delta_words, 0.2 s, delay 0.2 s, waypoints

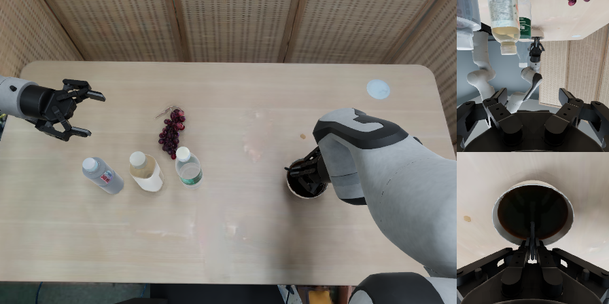R 190 818 248, -49 86 16, -32 0 -95, 7. L -308 645 333, 97 4 -22, 22 0 98, 85. Camera 894, 0 94 35, 100 0 0

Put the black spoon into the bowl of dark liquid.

R left 1 up 3 near 1 tipaway 0 open 19 L tipaway 0 open 1
